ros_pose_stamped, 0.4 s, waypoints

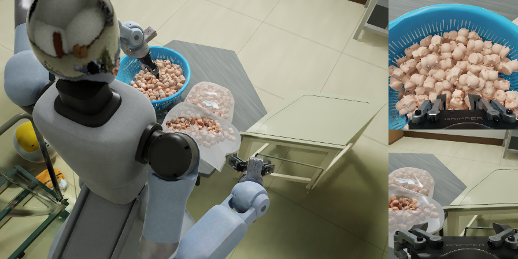R 296 -339 213, 79 20 -59, 25 -97 1, 103. L 549 206 113, 28 -10 -95, -34 -94 0, 37. Camera -345 -422 1263, 51 24 -82, 45 -89 1
right_pose: {position: {x: 0.2959, y: -0.3388, z: 0.2127}, orientation: {x: -0.883, y: -0.112, z: -0.452, w: 0.053}}
right_gripper: {position: 0.1034}
left_pose: {position: {x: 0.5493, y: 0.2061, z: 0.1133}, orientation: {x: 0.973, y: -0.172, z: 0.150, w: 0.025}}
left_gripper: {position: 0.0369}

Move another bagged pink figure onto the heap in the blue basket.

left_pose: {position: {x: 0.5425, y: 0.1941, z: 0.1304}, orientation: {x: 0.973, y: -0.173, z: 0.149, w: 0.027}}
left_gripper: {position: 0.0384}
